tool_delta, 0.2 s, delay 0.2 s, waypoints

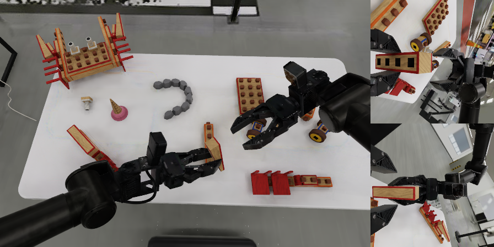R 148 562 194, -84 27 -47, -37 36 86, 57. L 85 620 151, 90 30 30, 41 -41 -81, 31. Camera 740, 0 92 39, 100 0 0

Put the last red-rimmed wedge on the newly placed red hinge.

R503503516500501499495 L510502507499505506469
